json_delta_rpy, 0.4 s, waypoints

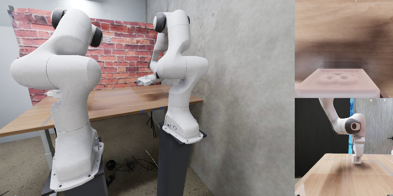R 498 -178 167, 0 99 -17, 100 0 0, 76. L 593 377 44, -2 0 -100, -1 -100 0, 51. Camera -458 138 382, 86 -38 -34, -40 -92 0

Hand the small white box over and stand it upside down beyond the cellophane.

{"right": {"position": {"x": 0.0, "y": 0.0, "z": -0.2}, "grip": 1.00}, "left": {"position": {"x": 5.6, "y": 3.9, "z": -16.4}, "rotation": {"roll": 0.1, "pitch": -0.9, "yaw": 0.7}, "grip": 0.59}}
